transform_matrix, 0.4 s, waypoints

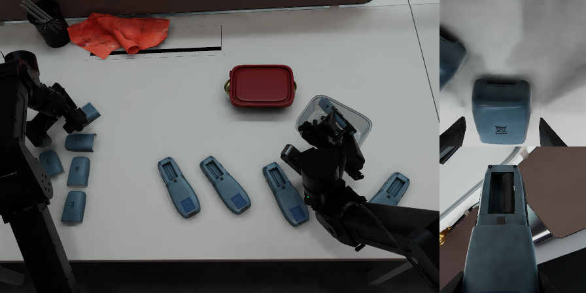R 433 -161 123, 94 -29 -20, 35 69 64, 52. L 514 441 21, 24 -24 -94, 71 71 0, 55. Camera 13 8 882, 43 9 -90, 5 -100 -8
right matrix: 0.044 0.347 0.937 0.433 0.667 0.688 -0.286 -0.161 -0.744 0.637 -0.202 0.123; gripper: 0.052
left matrix: -0.664 0.708 0.242 0.514 0.665 0.707 -0.243 0.441 -0.343 -0.001 -0.939 0.021; gripper: 0.055

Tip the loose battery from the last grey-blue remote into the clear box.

right matrix: 0.046 0.357 0.933 0.432 0.665 0.686 -0.296 -0.163 -0.745 0.634 -0.206 0.117; gripper: 0.012
left matrix: -0.665 0.705 0.246 0.515 0.662 0.709 -0.243 0.441 -0.346 0.001 -0.938 0.021
